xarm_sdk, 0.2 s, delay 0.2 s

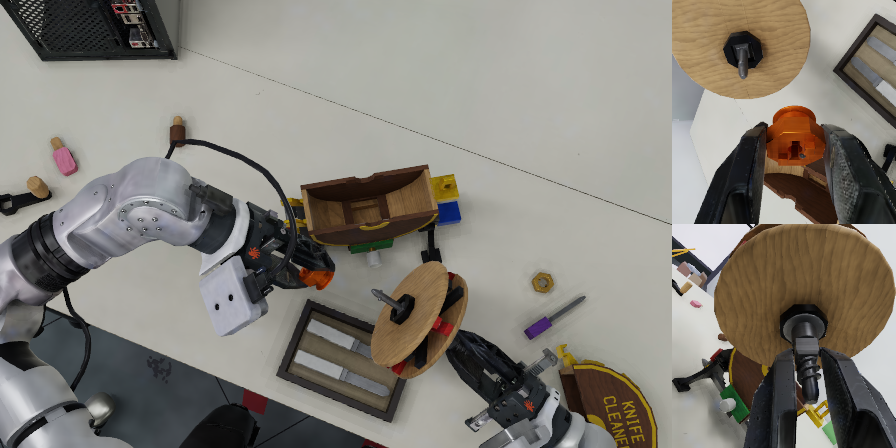R 256 -108 194, 30 92 23, 59 -38 72, 12. L 262 49 236, 9 -77 -63, -49 52 -70, 30. Camera 105 -38 942, 28 11 -95, 37 -93 0
right.set_servo_cartesian([255.7, -107.8, 194.4, 71.8, -41.1, 173.9])
right.set_gripper_position(126)
left.set_servo_cartesian([261.6, 49.2, 235.6, -132.1, -19.0, -156.9])
left.set_gripper_position(310)

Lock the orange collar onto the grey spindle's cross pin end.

right.set_servo_cartesian([257.3, -110.5, 194.8, 71.1, -41.6, 173.6])
right.set_gripper_position(0)
left.set_servo_cartesian([269.1, 14.8, 253.4, -128.0, -25.9, -152.5])
left.set_gripper_position(0)
